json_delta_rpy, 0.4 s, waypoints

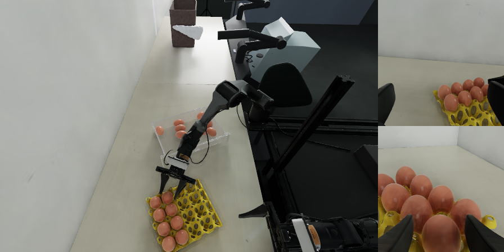R 417 148 73, 30 92 -25, 95 -31 0, 52. L 185 309 224, 99 8 -12, 9 -99 5, 98. Camera 330 399 736, 3 -66 -75, -100 -5 0

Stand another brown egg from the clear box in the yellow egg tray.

{"right": {"position": {"x": -12.8, "y": -56.7, "z": 62.4}, "rotation": {"roll": -14.6, "pitch": -2.6, "yaw": -16.4}}, "left": {"position": {"x": 0.0, "y": -0.1, "z": 0.0}, "rotation": {"roll": -0.1, "pitch": 0.0, "yaw": 0.0}}}
